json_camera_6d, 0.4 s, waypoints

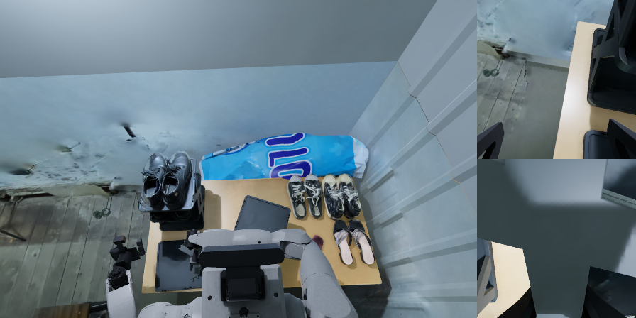R -178 403 1234, 4 36 93, -99 -11 9, 33. L -505 393 1187, -17 -37 92, 97 -22 9, 89. Camera 1436, -1 -48 -87
{"right": {"position": [-0.178, 0.403, 1.234], "rotation": [-0.136, 0.928, -0.347, -0.990, -0.112, 0.089], "gripper": 0.033}, "left": {"position": [-0.505, 0.393, 1.187], "rotation": [-0.168, -0.904, -0.392, 0.972, -0.219, 0.089], "gripper": 0.089}}

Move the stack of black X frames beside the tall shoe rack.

{"right": {"position": [-0.082, 0.325, 1.192], "rotation": [-0.410, 0.863, -0.293, -0.909, -0.360, 0.213], "gripper": 0.000}, "left": {"position": [-0.505, 0.392, 1.186], "rotation": [-0.169, -0.904, -0.392, 0.971, -0.220, 0.089], "gripper": 0.089}}
